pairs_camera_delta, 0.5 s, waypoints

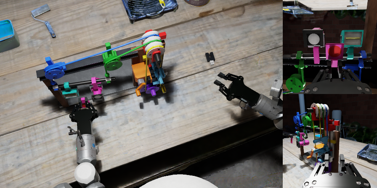R 262 -47 866, -86 -51 3, 50 -80 33, 23. L -194 27 880, -17 -81 56, -98 16 -7, 13. Camera 1067, 0 -39 -92

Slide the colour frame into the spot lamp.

R: position x=+0 y=+0 z=+0 grip=+1 | L: position x=+35 y=-32 z=-12 rotation rx=+10.8 ry=-1.6 rz=+1.4 grip=-13
